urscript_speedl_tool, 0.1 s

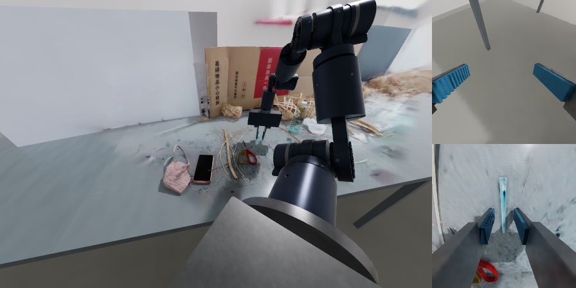R 247 463 661, 0 100 0, 98 0 -21, 28. L -666 757 -112, -60 67 44, 59 0 81, 92. Base. Head -55 38. Camera 486, -1 61 79, 100 2 0

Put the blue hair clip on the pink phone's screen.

speedl(in_tool([0.000, -0.003, 0.027, 0.00, 0.00, 0.00]), a=5) # right
rq_move(186) # right
speedl(in_tool([0.000, 0.000, 0.000, 0.00, 0.00, 0.00]), a=5) # left
rq_move(1) # left
set_base([0.000, 0.000, 0.00])
set_head([0.00, 0.00])
